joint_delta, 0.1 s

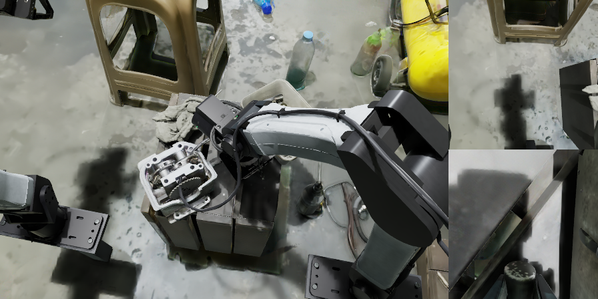R joints 59 103 59 -40 20 13, 216 -66 24, 34 -10 -94, 64 -70 30, 20. L joints 12 78 98 -84 7 11, 280 352 309, 45 -2 -89, -1 -100 2, 98. Camera -113 -74 720, 44 9 -89, 19 -98 -1

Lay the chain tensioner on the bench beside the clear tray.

R491507501506517494480 L500500500500500500501
